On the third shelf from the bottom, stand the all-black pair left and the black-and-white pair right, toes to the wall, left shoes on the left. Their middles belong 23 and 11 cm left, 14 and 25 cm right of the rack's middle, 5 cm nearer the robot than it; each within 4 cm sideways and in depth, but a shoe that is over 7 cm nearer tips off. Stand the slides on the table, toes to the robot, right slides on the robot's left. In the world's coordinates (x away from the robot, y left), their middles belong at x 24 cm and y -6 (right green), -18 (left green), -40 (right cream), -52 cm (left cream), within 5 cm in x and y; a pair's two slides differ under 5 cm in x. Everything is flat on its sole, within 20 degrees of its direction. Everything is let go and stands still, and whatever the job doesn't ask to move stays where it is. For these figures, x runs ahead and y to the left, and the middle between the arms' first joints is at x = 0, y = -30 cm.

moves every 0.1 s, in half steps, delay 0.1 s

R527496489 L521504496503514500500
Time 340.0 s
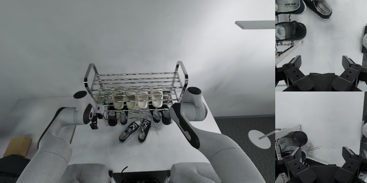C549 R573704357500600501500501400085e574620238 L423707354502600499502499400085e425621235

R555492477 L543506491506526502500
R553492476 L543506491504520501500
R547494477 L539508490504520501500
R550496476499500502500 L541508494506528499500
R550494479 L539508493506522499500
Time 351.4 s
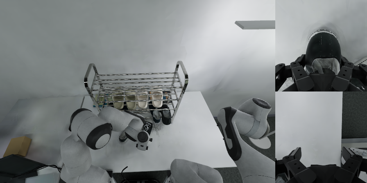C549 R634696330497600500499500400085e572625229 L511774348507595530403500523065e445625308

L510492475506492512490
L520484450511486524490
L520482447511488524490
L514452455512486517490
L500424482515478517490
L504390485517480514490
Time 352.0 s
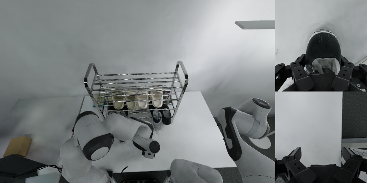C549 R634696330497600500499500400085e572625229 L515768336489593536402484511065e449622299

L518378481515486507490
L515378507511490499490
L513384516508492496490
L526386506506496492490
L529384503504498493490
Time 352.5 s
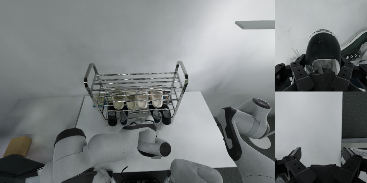C549 R634696330497600500499500400085e572625229 L520740333484589543402482500065e441614273

L532384508502500491490
L534386512502500491490
L537388512502500491490
L539388509499500492490
L543390517499500492490
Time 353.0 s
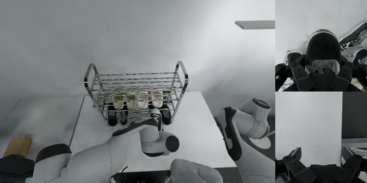C549 R634696330497600500499500400085e572625229 L531712333492589544400491500065e434614261

L545392524498500493490
L550400540497498495490
L552406553494498495490
L545432565495496496490
L535452562494496498490
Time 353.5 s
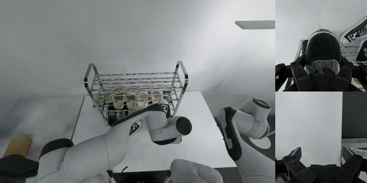C549 R634696330497600500499500400085e572625229 L544688341498591540400498500065e436614266

L530464558496496499490
L520470542
L516478549497498500490
L516488557494498501490
L526484578493496499490
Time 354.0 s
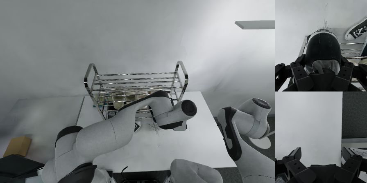C549 R634696330497600500499500400085e572625229 L552683352499594535400500499065e443615279

L513486560
L508488550499498502490
L500490557499498502490
L501494565
L496498571
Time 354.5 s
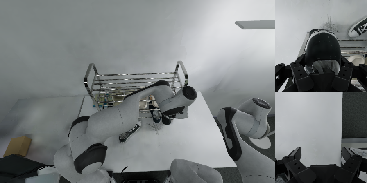C549 R634696330497600500499500400085e572625229 L556682367499595530400500497065e449619292

L492492563
L492490551
L491494552
L494492542
L492492551
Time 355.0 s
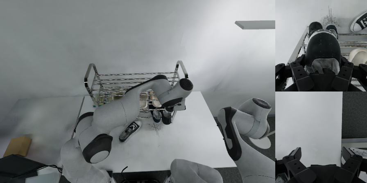C549 R634696330497600500499500400085e572625229 L556683378499595530400500497065e452623300

L493492541
L492492532
L490494531
L492494529
L491494526
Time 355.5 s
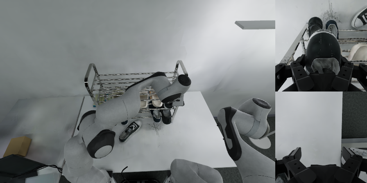C549 R634696330497600500499500400085e572625229 L556684386499595530400500497065e453625304

L492494522
L492498519
L492502519
L492504519
L492504519
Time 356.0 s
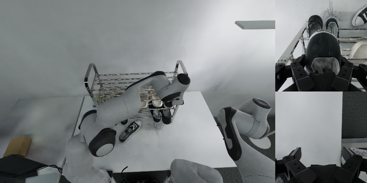C549 R634696330497600500499500400085e572625229 L556684388500595530400500497065e454626305

L490504518
L492504516502498501514
L492504516502498501512
L492504516503498500512
L490502515503498500507
L495492503
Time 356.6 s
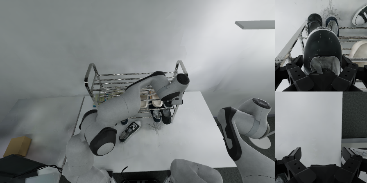C549 R634696330497600500499500400085e572625229 L555685390499595530400500497077e454626306

L497492497
hold
hold
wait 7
R474510513507490495500 L500490472
R450520524512480492500 L503480443
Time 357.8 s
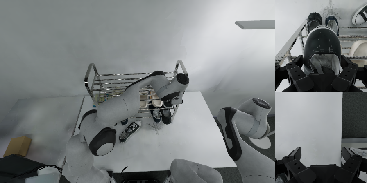C549 R634696330497600500501500400085e572626228 L555684390499595531400500496077e453626305

R445524523512482492500 L503478433
R452524518511482493500 L491480436499500502508
R451520525513478493500 L480488442499498502508
R447520524512480494500 L480486448500498500506
R451520516511482496500 L464488455500496500500
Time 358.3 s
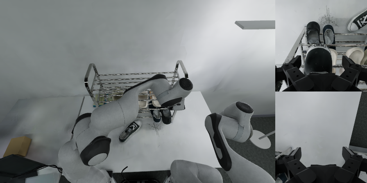C549 R620701337502599511520511403085e572632220 L553680375498595531400499495085e449621296

R456514519510482498500 L444500470498492499500
R446516525511480496500 L429508473498490499500
R466512513507488498500 L461502478
R469508513507486501500 L462502477498492499500
R460506517507482501500 L450506482497488497500
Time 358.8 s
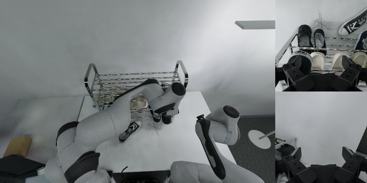C549 R609705342501598519535517408085e575637214 L540679369495595531401499488085e442615283

R441510524510478500500 L425506478498486499500
R463510514506486499500 L457500480500492497500
R467504512504486501500 L462504480500492497500
R459502516506482502500 L451508484498488496500
R438504522507478504500 L426506481498484496500
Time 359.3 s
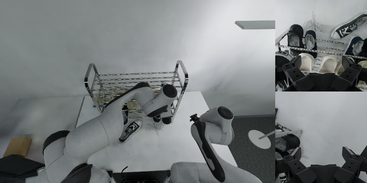C549 R598706346497597524550522416085e580639213 L527681365493595529403500477085e437614273

R461504512504486501500 L455500482500492497500
R466502511503486500500e530504501 L463504482498492496500
R456498513504482501500e536502506 L451508484498486496500
R435500519505476504500 L428506480498482496500
R463502511503486503500 L457500483501490496500
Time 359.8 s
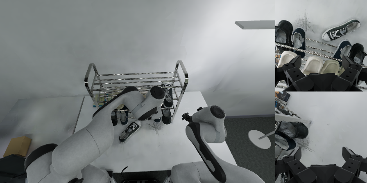C549 R585706350491596527563526427085e588639214 L511682362491596528406501465085e431614261

R465502508502486501500 L464504484498492496500
R453500511503482500500 L450508485497488495500
R429498514502476501500 L427506479497482495500
R457500511500486500500 L455500482498490496500
R463496511500488500500 L463502482498490496500
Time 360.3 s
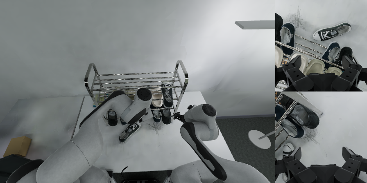C549 R572706353485595526574528439085e596638218 L497683358491596525411503454085e426616250

R451494512501482498500 L451506484497486495500
R426494512500476497500 L427506479497484495500
R454498509498486499500 L457502483498492496500
R461494512498490496500 L464504484498490496500
R453492513499484494500 L451506484497486495500
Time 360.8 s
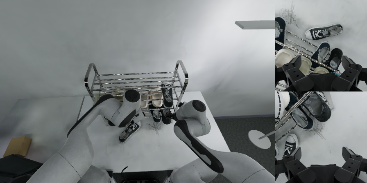C549 R560705355483596523583527450085e601632227 L484684355490597523417505444085e422619241

R428492519496480492500 L427506479495484493500
R456496516498488496500 L457500483498492493500
R465496518498492493500 L463504485498490496500
R454496519500488490500 L453506485497486495500
R430496528497484485500 L428506480497482495500
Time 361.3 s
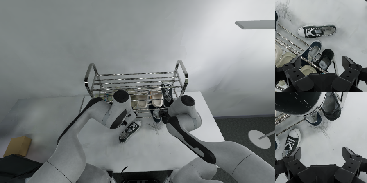C549 R547704359486597519590521462085e600625237 L471686352491598519426506433085e419622234

R455500523498492490500 L457500486498490496500
R470502524499494492500 L463504485498492496500
R463506527503492487500 L453506485497486495500
R440512539502490481500 L428506480495482493500
R458510530500494487500 L457500486498492496500
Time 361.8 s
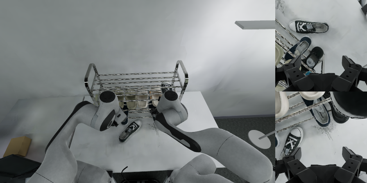C549 R534705366495598518595510471085e593618251 L456687349492599515436507424085e417626227

R475510531503496490500 L462502487498492496500
R475510537509496486500 L450506485498486496500
R452524549511494480500 L426506481497482495500
R467520535506498487500 L457502486498492496500
R481512533510500488500 L463502488498492496500
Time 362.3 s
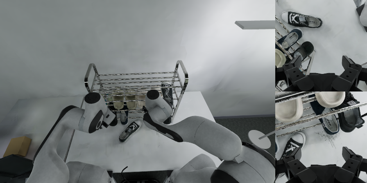C549 R523709375507597521597499476085e581613265 L441688345494599512446507416085e418631220

R484508536516498487500 L452506486498486496500
R465522546521496484500 L427506482497482495500
R478522531512498492500 L457502486498490496500
R491510526515500494500 L463502488498492496500
R494502526521498494500 L452504486498486496500
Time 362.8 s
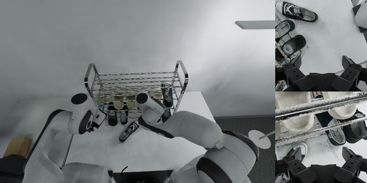C549 R518713384515593533597492477085e573612274 L429689342495599509457506410085e420634217

R483514530525496492500 L427506482497482495500
R490516518514498496500 L456502487498490496500
R499504517515498497500 L463504488497492497500
R500494516521498496500 L452504486498486496500
R495502516525496497500 L429506483497482495500
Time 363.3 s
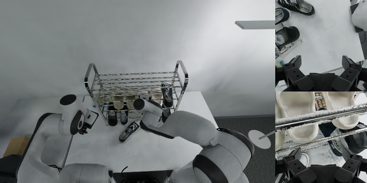C549 R515714389519586548597491478085e570612276 L415690339497600506469505405085e422635215

R498508509516498500500 L458502489498492496500
R502502510514496501500 L464502491498492496500
R504496508520496501500 L452502489498486496500
R505498507522494502500 L433504484497482495500
R506500502514496501500 L459502490498490496500
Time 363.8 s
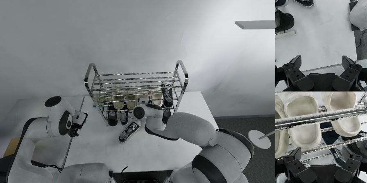C549 R515715392517577562598495480085e570612275 L400692335500600504483504402085e426635216

R505496504512498502500 L473502496497494497500
R504494501512498502500 L471502494497492497500
R504498498509496502500 L467502493498492496500
R506500499506496502500 L475500495500494497500
R503498500506498502500 L484500497
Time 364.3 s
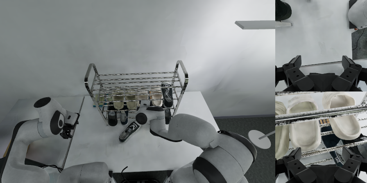C549 R516714393514571569598498482085e570612274 L391692333502600502491502400085e428633218

R501498498507498501500 L487502497498498499500
R503498497 L487500497500498497500
R504498498504498501500 L487500497500496497500
L487500497
R503500500504498501500 L488502498498498499500
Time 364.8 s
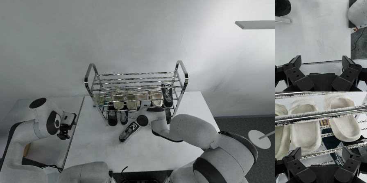C549 R516714393513568572599499483085e571612273 L387693332502600501495501400085e428632219

L494500501
hold
L503498503
L504500501
L504500501
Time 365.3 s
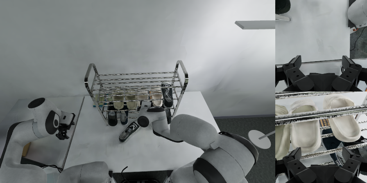C549 R516714393512567573599500484085e571612273 L385693332502600501496501400085e428631220

hold
hold
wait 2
R501502514503500500460
R503504528506500499460
R501508540508498499460
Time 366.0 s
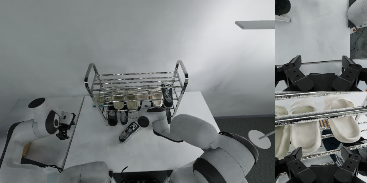C549 R517714394512566574599500484077e570612273 L386693332503600501495501400085e428631220

R497510539508498499460
R497506536508498499468
R499504536507498498477
R501506537507498498486
R501508537507498501494
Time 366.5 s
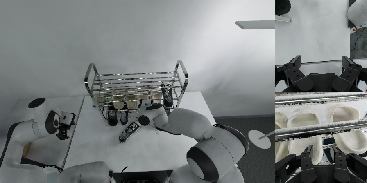C549 R517715403512561579599500486035e568613281 L386693332503600501495501400085e428631220

R497514529
R498520522
R497524516
R499522517
R500512513
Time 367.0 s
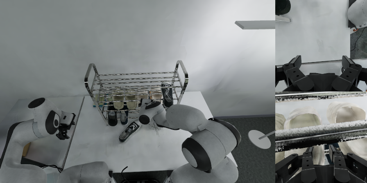C549 R517720409511559580599501487032e566614288 L386693332503600501495501400085e428631220

R501504506
R500498503501500498468
R500500500501500498468
R500500500500502500472
R500500500500502500481
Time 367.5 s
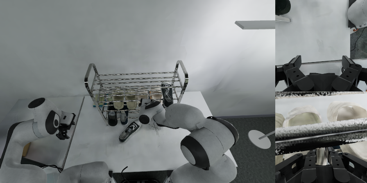C549 R517720410511558580599500486016e565614290 L386693332503600501495501400085e428631220

R499500502498500499488
R499500502498500499489
R500500503500500500490
R499500502500500500490
hold
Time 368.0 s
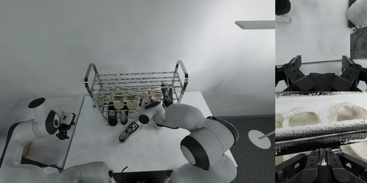C549 R517720410511559580599500486010e565614290 L386693332503600501495501400085e428631220

hold
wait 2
R502492488
R504484480
R507484459
R510492446
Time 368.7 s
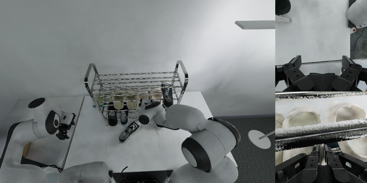C549 R517719408511559580599500486009e566614287 L386693332503600501495501400085e428631220

R512500438
R512498438500498500491
R512496440
R511500445
R508500462
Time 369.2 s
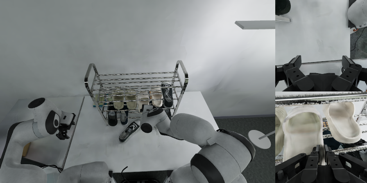C549 R520718393510559580599500488009e570612275 L386693332503600501495501400085e428631220

R504498470
R506496474
R506498471
R506498477
R504498483
